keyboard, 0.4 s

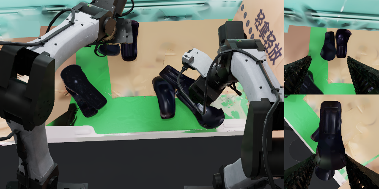R 156 837 507, -31 93 20, 61 3 79, 67. L -97 806 673, -3 84 55, 100 -2 9, 90. Camera 931, 0 86 51, 100 0 0

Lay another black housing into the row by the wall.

R> a13 r5 w46 k2 e11 l1 x17 L> a10 f8 s30 k1 q11 j3
